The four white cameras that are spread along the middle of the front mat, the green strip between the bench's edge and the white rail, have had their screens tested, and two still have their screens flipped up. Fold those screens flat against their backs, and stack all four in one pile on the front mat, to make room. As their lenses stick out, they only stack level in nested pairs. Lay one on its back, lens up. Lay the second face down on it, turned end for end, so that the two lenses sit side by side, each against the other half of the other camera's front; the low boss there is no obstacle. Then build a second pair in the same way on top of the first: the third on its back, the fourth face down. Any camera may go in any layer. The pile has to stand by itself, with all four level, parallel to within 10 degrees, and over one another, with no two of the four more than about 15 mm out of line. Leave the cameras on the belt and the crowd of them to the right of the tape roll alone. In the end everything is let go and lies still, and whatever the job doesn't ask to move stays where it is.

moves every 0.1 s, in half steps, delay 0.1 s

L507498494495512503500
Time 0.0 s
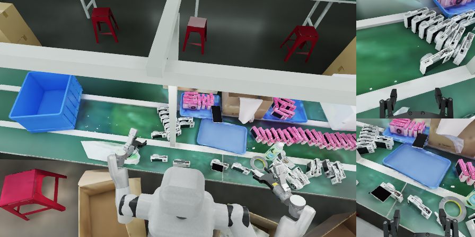C556 R619772340475556579595499531070e598767226 L439811409531559575592500461070e430804290

L514494489489522508500
L521488482481538516500
L530486476475550519500
L524484477476554521500
L527486474476554521500e386390574
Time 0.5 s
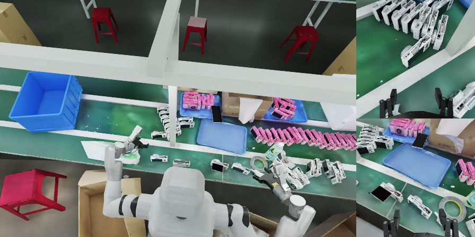C556 R619772340475556579595499531070e598767226 L445810405544571556579500439070e413796296

L528486476478552523500e407386576
L521490475479550525500
L528490476482548520500
L523490481486544519500
L523492483489540518500
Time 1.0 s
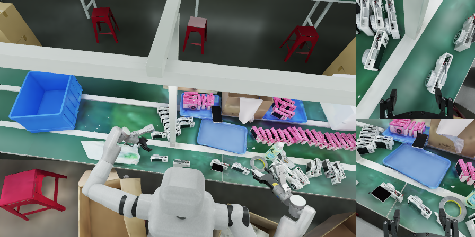C556 R619772340475556579595499531070e598767226 L456807396548587513538493408070e393767317

L522492485491536518500
L531494481492538520500
L537496480494540522500
L555506479499538527500
L567516476504534532500
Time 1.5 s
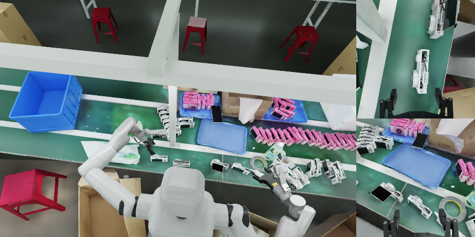C556 R619772340475556579595499531070e598767226 L465808389533594490506488401070e395745334

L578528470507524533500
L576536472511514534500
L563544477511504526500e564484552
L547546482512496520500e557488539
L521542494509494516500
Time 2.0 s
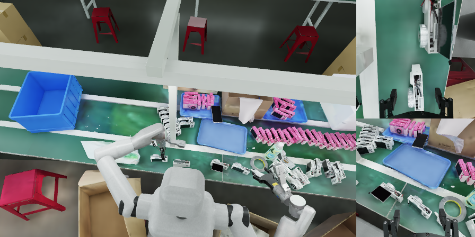C556 R619772340475556579595499531070e598767226 L482817384506600496498496400070e410740349

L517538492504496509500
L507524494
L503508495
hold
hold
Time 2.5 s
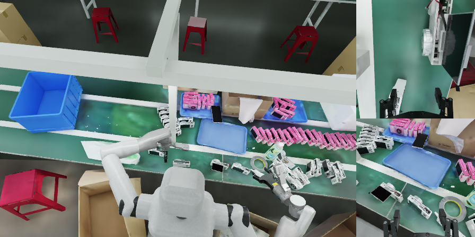C556 R619772340475556579595499531070e598767226 L484823383499600499501499400070e415742352

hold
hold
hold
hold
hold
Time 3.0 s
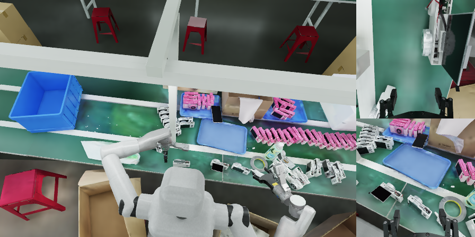C556 R619772340475556579595499531070e598767226 L484823383499600499501499400070e415742352

L486490513504512499500
L475480526506522499500
L458478545502534500500
L451480561500544500500e493438497
L452492563500536502500e504446501
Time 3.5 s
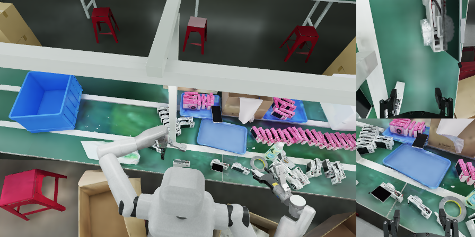C556 R619772340475556579595499531070e598767226 L480820388501600500479500402070e413737351

L459502557501528504500
L476516533499518504500
L488524519498510502500
L495518505e511490506
L496508501e507488503
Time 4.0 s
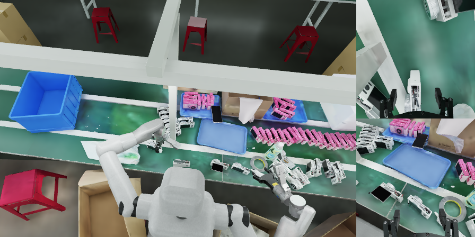C556 R619772340475556579595499531070e598767226 L474822398500600499460499408070e414731352

L496498503
hold
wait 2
L498514502500500500493
L496528503500500500493
L496542501500500502482
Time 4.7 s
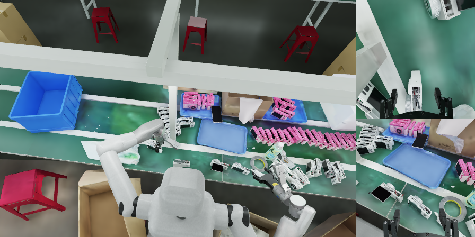C556 R619772340475556579595499531070e598767226 L473823399500600500460500408067e415730352

L498548498500500500485e514510507
L499542496498500500491e514504507
L494532499
L500516500500500500460
L499508496500500500460
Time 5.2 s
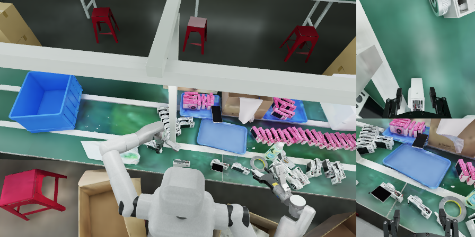C556 R619772340475556579595499531070e598767226 L473832399499600500460500409045e418733354

L500502498500500500461
L498502498498500500478
L498502498498500500478
L500502498500500500478
hold
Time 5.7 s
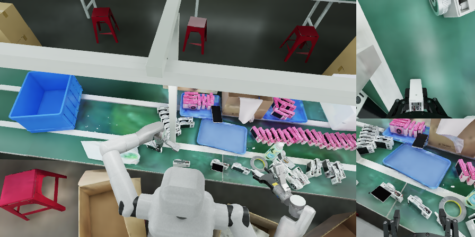C556 R619772340475556579595499531070e598767226 L473833399499600500460499409022e418733354

hold
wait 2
R478500504507488496500 L500482498
R457500511515478493500 L500462498
R428502517524462487500e493488487 L507438494503510495490
R404500521531450483500e502480487 L513424485506522491490
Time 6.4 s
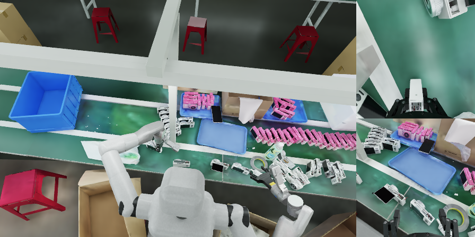C556 R613771342468550580590491542070e598768226 L473828398500600499458499409022e416731352

R396508519529446484500 L519422474509536486490
R394506522529446484500 L521426465512546481490
R393502524531446481500e545484521 L524430456512552479490e450462455
R391500524533444481500e561474528 L527434454514554479490e452468455
R388506521531442481500 L525436452514556479490
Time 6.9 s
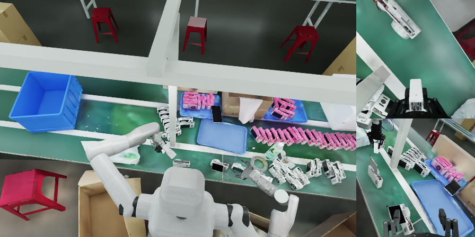C556 R586771348438535570558460571070e604765229 L479811388516599504427514433022e405723344

R389504525531444481500 L527436450514556479490
R387500525531444481500e587474584 L527434454514556479490
R385500525533442481500e594458603 L529436451514556477490
R390504522529444482500 L527436454514556477490
R396502521529448482500 L527436452514556479490
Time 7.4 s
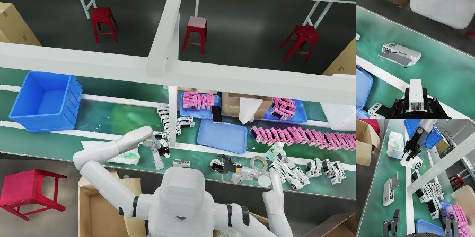C556 R557772354414531542512433573070e622759248 L486796373536593500409536481022e395721334

R402502522529452480500 L526438456514554479490
R409502523527454480500 L526442456512550479490
R404498530532450479500e468604645 L521450465511542483490
R379486537539442482500e433640673 L519458472509536486490
R349480541544434485500e409622706 L510476488507518493490
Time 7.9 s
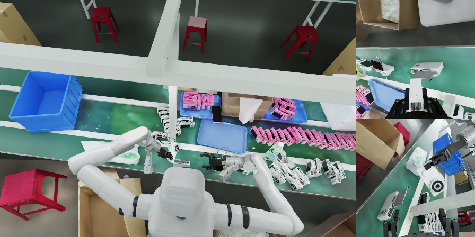C556 R537777357409538515476422558070e630756277 L492783361550586488418551527022e392721330

R337476541544432485500e395576717 L502490502e498510498
R354478534536444489500 L498496502e498510498
R382486524527460494500
R416502511516476497500
R437508501508486498500e472482551 L501498504
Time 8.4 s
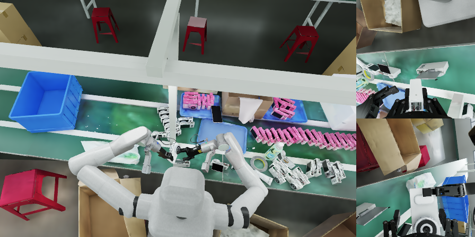C556 R506777364414549487450415518070e610772315 L493781360551585488421552532022e392722330

R467504499504492499500e497478527
R494502501
R501498504
hold
hold
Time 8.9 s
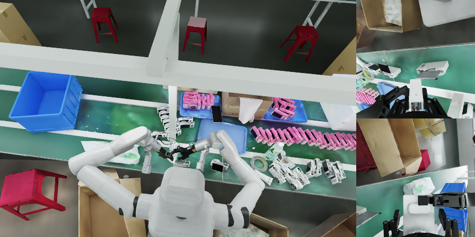C556 R499778364415549484449415513070e607770320 L493780360551585488421552532022e392722330

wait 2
R491508504
R481514508
R473516508
R473514508e497486515
R482508504e509478513
R499506504
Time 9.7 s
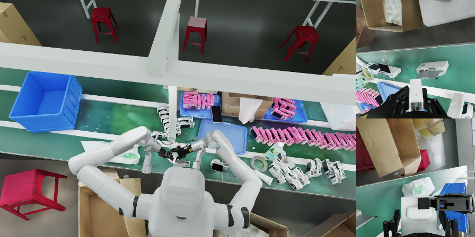C556 R494781366414549483449415514070e604770323 L493780360551585488421552532022e392722330

R503502504502500500460
R502500502500500500460
R500498502500502500460
R500498500500502500460
R500500500500500502460
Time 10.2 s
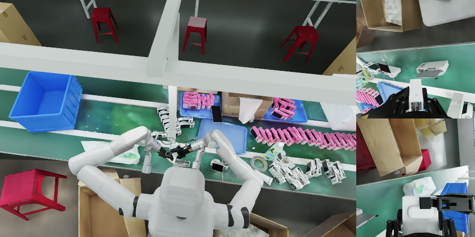C556 R494781366415550483448415513060e605768324 L493780360551585488421552532022e392722330

hold
hold
hold
hold
L500500498500500500514
L498498500500500500513
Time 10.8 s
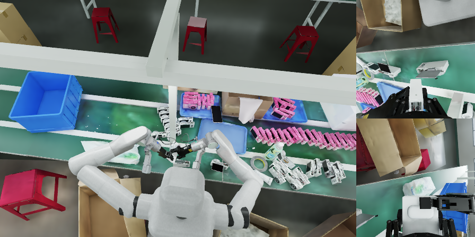C556 R494781366414549484449415513060e605768323 L493780360551585488421552532023e392722329

L494492501500500500540
Re509486504 L490486502500500500538
R497500507492502500490e506484509 L480470504500500500526
R499504515484506499490 L473458506500500500509
R493506524472510502490 L465444501
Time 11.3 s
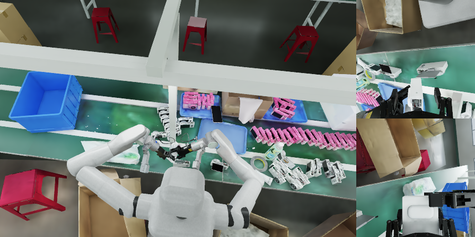C556 R494781367414548483449416517060e605767325 L490776360551585487421552532068e391721327

R487510527460512504490 L460436492
R481518538449518500490 L460440486
R479526545442520495490 L465450480
R474536544443520489490e464484536 L481472486
R470546541443522483490e461480539 L495490497
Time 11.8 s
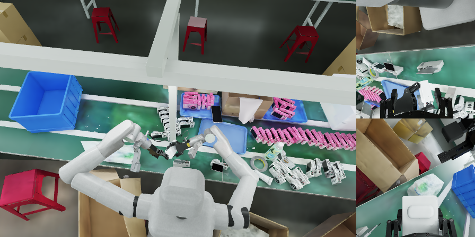C556 R491786376411539476455433559060e599767329 L482763356551585487421552531069e387720320

R467558537450524473490
R462566532454526466490
R458576523461528461490
R457582517468528455490 Le500486492
R455590509478532453490 Le500484490
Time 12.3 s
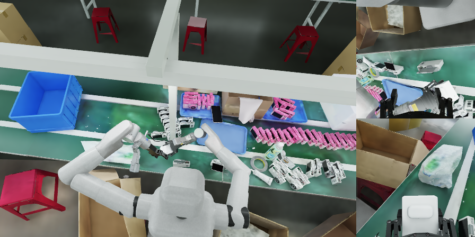C556 R484801383417551478461474588060e589764337 L481763356551585488421552532069e386720319

R452592506486534450490
R456590495490532451490e441492520
R456586495497532454490
R466576493502528461490
R467564490503522467490
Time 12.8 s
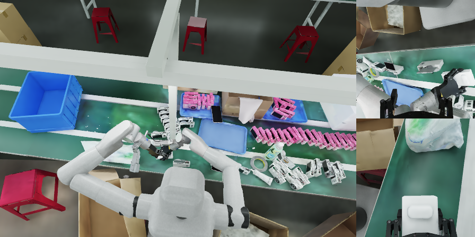C556 R474827385444583494490500599060e574764341 L481762356551585488421552532069e386718318

R482536491500512482490 Le500488492
R491510494 Le500488492
R503504504
R503504505
R503502504
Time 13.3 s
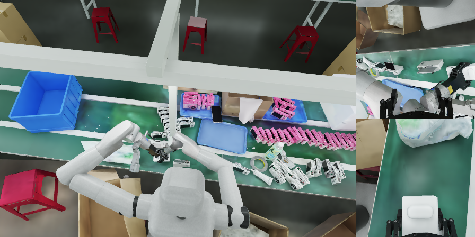C556 R470833384453588498497501600060e566765342 L481762356551585488421552532069e387716318

hold
hold
hold
hold
R500508502
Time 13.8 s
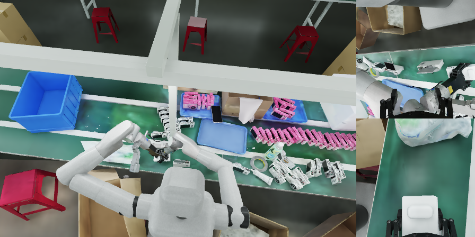C556 R470833384453588498497501600060e566765341 L481762356551585488421552532069e387716318

R500516500
R498524498
R497528496
R500524498
R500520498
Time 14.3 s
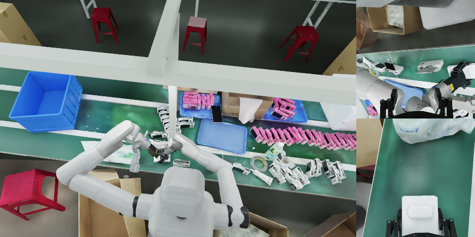C556 R470837384453588499497500600060e565766341 L481762356551585488421552532069e387716318

R500514498
R497512496
R498506498
R500504498
hold
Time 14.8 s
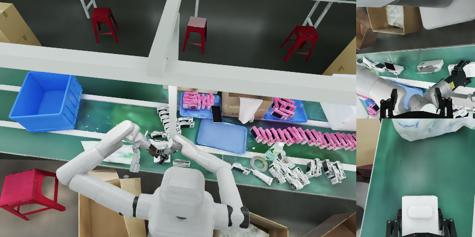C556 R470840384453588499498500600060e564767340 L481762356551585488421552532069e387716318

hold
R500502498500500500514
R500500498500500500511
R504492499500500500510
R508484500
R515462503
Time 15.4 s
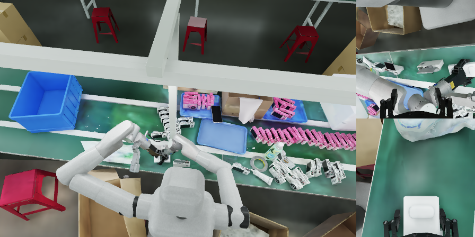C556 R470839384453588498497500600069e565767340 L481762356551585488421552532069e387716318

R519446504
R530426508504502501500
R541414510506504501500
R558406513508506500500
R572404514510508500500
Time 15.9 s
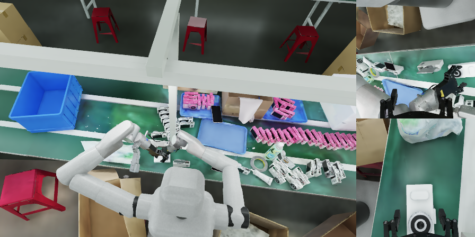C556 R477823384453588501499499600070e576761342 L481762356551585488421552532069e387716318

R590410512510508500500
R600416508510510500500
R613430506507512496500
R618440500505512495500
R624456497505512493500
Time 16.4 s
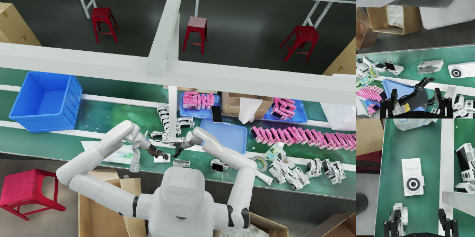C556 R501803385455589510507492599070e597753337 L481762356551585488421552532069e387716318

R627466495503512493500
R632482487500512490500
R634490487500514488500
R631504482498512488500
R631514480496512489500
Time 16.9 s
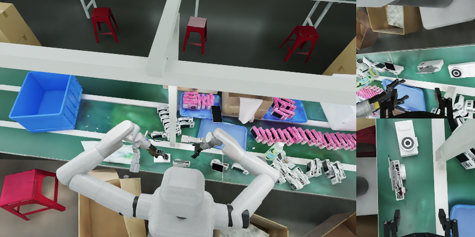C556 R532798381463592514515491598070e617745324 L481762356551585488421552532069e387716318

R632526475493512485500
R630530476493510485500
R625536473491510486500
R625540471491510486500
R620546469491510486500
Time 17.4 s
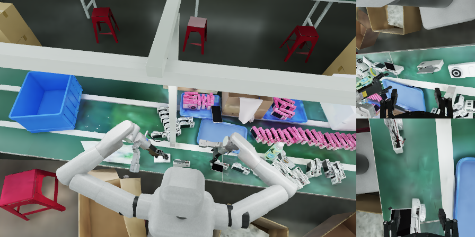C556 R563806375476596511522495597070e629740308 L481762356551585488421552532069e387716318

R618552470489510484500
R598556472489508486500
R579554476492508489500
R553550481494506493500
R536544487495504495500
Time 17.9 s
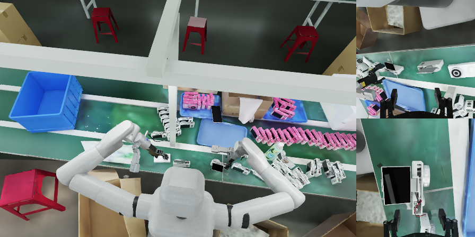C556 R587818369487599505527499596070e633738298 L481762356551585488421552532069e387716318

R517526492
R505510497
hold
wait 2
R498514500500500500494
R498526498500500500494
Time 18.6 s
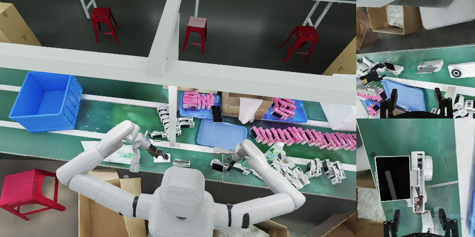C556 R591823368489599503529500596069e633739297 L481762356551585488421552532069e387716318

R497538495500498500483
R495544497500498500486
R495538495498500500491
R495530497
R498516498498500502460
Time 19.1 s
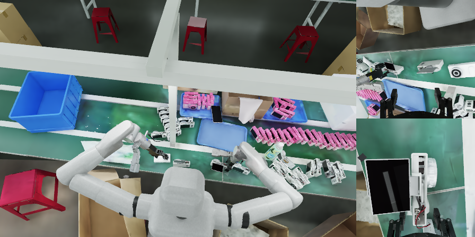C556 R590831368489599504528499596052e632741299 L481762356551585488421552532069e387716318

R498506498498500502460
R500500500500500500461
R500498500500500500479
R500498500500500500479
R500500500500500500479
